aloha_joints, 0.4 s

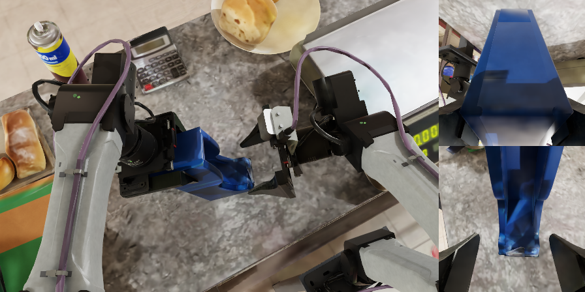R joints -10 69 39 -35 -69 -62, 245 -124 147, 31 89 -33, 94 -34 -3, 87. L joints -28 111 106 -82 19 -97, 293 -23 191, -12 -31 -94, 93 -36 0, 67. Camera 71 31 825, 32 -17 -93, -47 -88 0
[-0.485, 1.939, 1.845, -1.439, 0.339, -1.695, 0.78, -0.172, 1.207, 0.681, -0.604, -1.196, -1.074, 1.00]

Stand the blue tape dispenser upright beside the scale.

[-0.486, 1.938, 1.760, -1.371, 0.336, -1.693, 0.32, 0.000, 1.185, 0.708, -0.446, -1.011, -0.816, 1.00]
